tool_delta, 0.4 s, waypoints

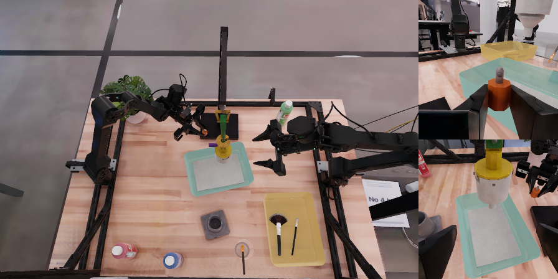R 149 786 325, -85 53 3, 4 1 100, 78. L -32 912 462, 80 9 -59, -59 -2 -81, 19. Camera 1025, -1 90 43, 100 1 0

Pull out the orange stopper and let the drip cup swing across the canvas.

R499500477500500500501 L500500500500500500487
